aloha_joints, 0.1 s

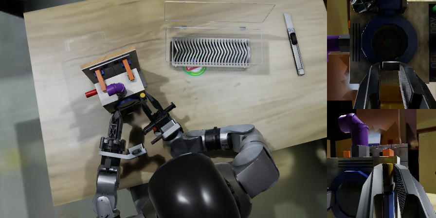R joints -26 -21 67 8 -7 -36 -71, 269 -13 140, 85 13 50, 16 -99 -1, 11. L joints 10 25 -5 -29 68 -22 -5, 264 65 104, 82 -57 0, 0 0 -100, 18. Camera 100 19 931, 15 -8 -99, -46 -89 0
[0.182, 0.430, -0.091, -0.499, 1.182, -0.376, -0.080, 0.22, -0.446, -0.359, 1.163, 0.133, -0.118, -0.625, -1.245, 0.14]

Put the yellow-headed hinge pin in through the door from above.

[0.182, 0.430, -0.091, -0.499, 1.182, -0.376, -0.080, 0.38, -0.446, -0.359, 1.163, 0.134, -0.118, -0.622, -1.245, 0.29]
